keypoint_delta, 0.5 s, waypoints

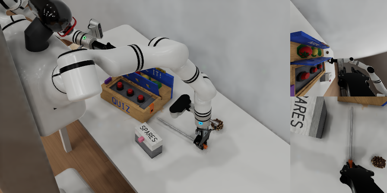R 223 1013 773, 13 99 4, 64 -11 76, 15. L -98 786 1033, 84 4 -54, -6 -98 -17, 29. Camera 1032, 0 70 72, 100 0 0

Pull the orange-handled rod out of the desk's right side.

R501499500502500504496501497 L499497483509487518503498503
